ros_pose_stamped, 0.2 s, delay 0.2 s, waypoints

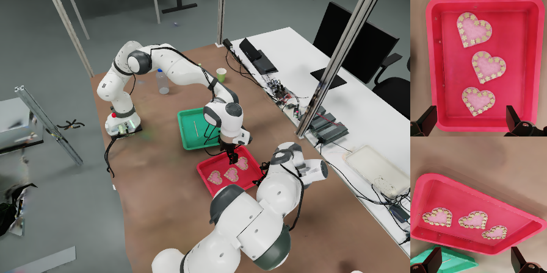R 507 -200 149, -38 52 -76, -80 -59 0, 87. L 408 -56 175, 0 0 -100, 8 -100 0, 87. Camera 48 -609 1196, 24 56 -79, 92 -40 0
right_pose: {position: {x: 0.5069, y: -0.2005, z: 0.1491}, orientation: {x: -0.838, y: 0.423, z: 0.307, w: 0.156}}
right_gripper: {position: 0.0870}
left_pose: {position: {x: 0.4078, y: -0.0565, z: 0.1746}, orientation: {x: -0.999, y: -0.040, z: 0.002, w: 0.000}}
left_gripper: {position: 0.0873}

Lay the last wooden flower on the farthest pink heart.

finished: true
